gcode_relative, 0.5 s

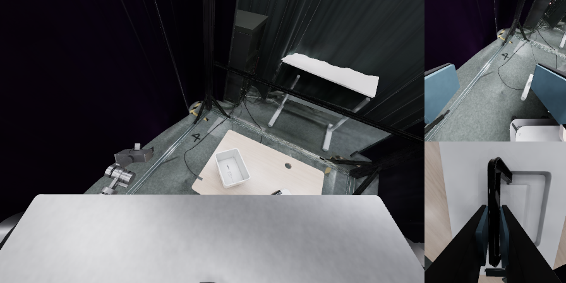R 161 -476 61, 20 9 -98, 44 -90 1, 10. L 476 397 265, 73 -1 -68, 0 -100 1, 82. Base. Camera 75 -2 989, 53 -1 -85, 0 -100 1

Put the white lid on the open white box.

T1 G91 G1 X4.9 Y10.9 Z36.4 A0.0 B0.3 C-0.2 S0.0
